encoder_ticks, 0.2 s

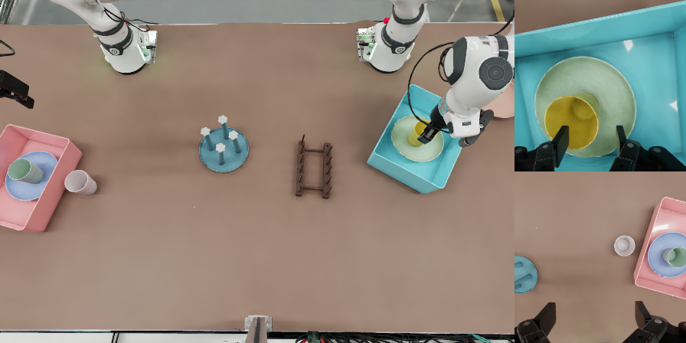R joints 3 -8 -4 -99 3 89 -3, 506 -524 462, -5 5 -100, 4 -100 -5, 86. L joints 7 -7 -7 -150 6 138 -54, 400 555 128, -9 8 -99, 76 -63 -12, 52. Camera 866 22 1032, -34 -2 -94, -1 100 -2
2080,1961,1999,922,2079,3063,2017,86,2133,1965,1970,341,2118,3622,1435,52

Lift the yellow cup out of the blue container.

2080,1961,1999,922,2079,3063,2017,86,2134,1969,1970,340,2119,3627,1434,52
